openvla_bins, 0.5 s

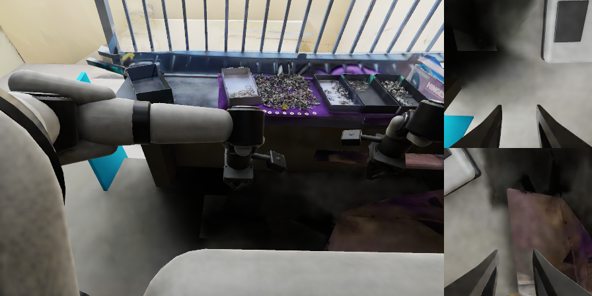R 407 66 598, 0 68 73, 47 -64 60, 32. L 38 91 580, -1 69 72, -4 72 -69, 32. Base. Camera 549, 1 -69 -72

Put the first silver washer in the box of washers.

128 128 128 128 128 128 90 128 128 128 128 128 128 89 145 127 126
